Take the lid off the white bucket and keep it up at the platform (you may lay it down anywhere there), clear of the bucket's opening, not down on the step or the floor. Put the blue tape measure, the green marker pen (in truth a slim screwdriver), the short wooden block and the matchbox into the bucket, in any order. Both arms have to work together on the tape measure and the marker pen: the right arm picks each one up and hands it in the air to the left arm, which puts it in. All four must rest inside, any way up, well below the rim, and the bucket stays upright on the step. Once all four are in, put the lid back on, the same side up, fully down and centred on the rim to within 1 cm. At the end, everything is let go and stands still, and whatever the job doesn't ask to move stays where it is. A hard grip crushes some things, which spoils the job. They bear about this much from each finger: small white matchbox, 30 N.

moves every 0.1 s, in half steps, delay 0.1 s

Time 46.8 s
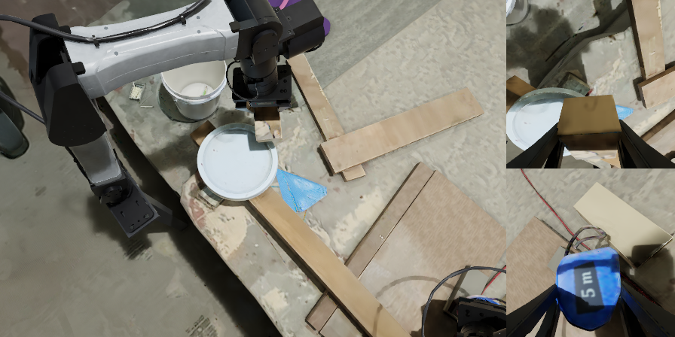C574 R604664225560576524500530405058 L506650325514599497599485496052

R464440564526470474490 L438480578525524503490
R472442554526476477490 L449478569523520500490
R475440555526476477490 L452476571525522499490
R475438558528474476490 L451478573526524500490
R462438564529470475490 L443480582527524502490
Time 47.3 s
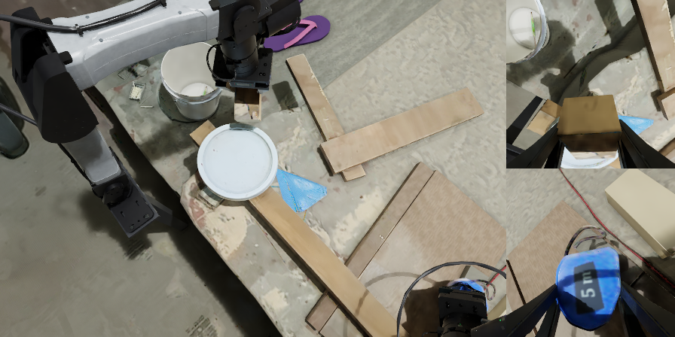C574 R596663232558572539515537408058 L496650336510599503598490485052

R471440556526476477490 L455478572526520500490
R471438556528476476490 L455478572526520500490
R470434558529474475490 L453476573527522502490
R461436562531470474490 L446476585530524503490
R470436554529476478490 L453476573529520501490
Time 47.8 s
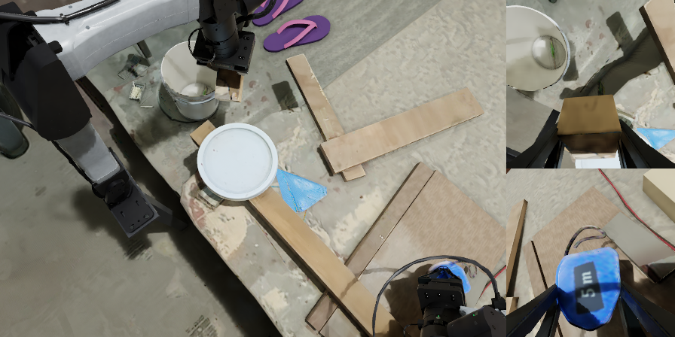C574 R588662240554566552530542415058 L487650348508599510597495475052

R471432556530476477490 L453476573529522501490
R469430557532474476490 L453476576529524501490
R459430563534470475490 L447476589532524502490
R465432554530474477490 L456476577529520501490
R466430556532474476490 L461492571530520503490
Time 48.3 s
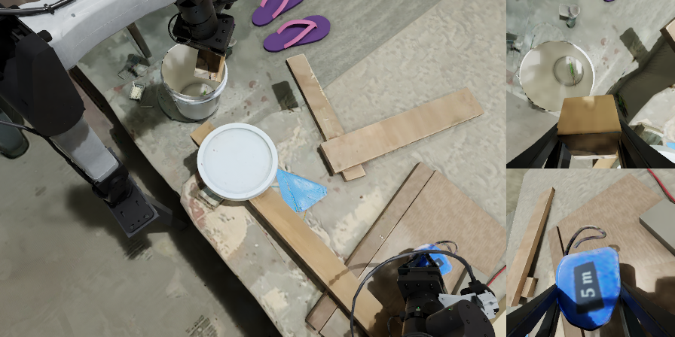C574 R581662246549560563542547422058 L478651359507598517594499467052

R465428557534472475490 L462506568529520501490
R454430563535470474490 L454518575530520503490
R464434553531474478490 L465504569529514501490
R464436553531474478490 L479514557527512498490
R462440554531474478490 L492530547524512497490
